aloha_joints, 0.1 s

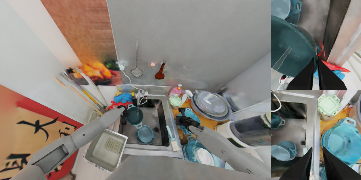R joints 23 -57 17 125 -79 -36 -54, 382 -328 399, 50 -13 -86, -3 -99 13, 29. L joints 17 44 -53 -103 -72 -37 63, 447 154 307, 18 -7 -98, -1 100 -7, 9. Torso joints -132. Base. Camera 161 57 1092, 62 0 -79, 1 -100 0
[0.298, 0.761, -0.928, -1.798, -1.265, -0.653, 1.105, 0.10, 0.396, -1.000, 0.291, 2.181, -1.377, -0.625, -0.937, 0.32, -0.132, 0.000, 0.000, 0.000]

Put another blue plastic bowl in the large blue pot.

[0.327, 0.747, -0.967, -1.768, -1.241, -0.646, 1.098, 0.00, 0.382, -0.991, 0.318, 2.212, -1.359, -0.627, -0.903, 0.33, -0.132, 0.000, 0.000, 0.000]
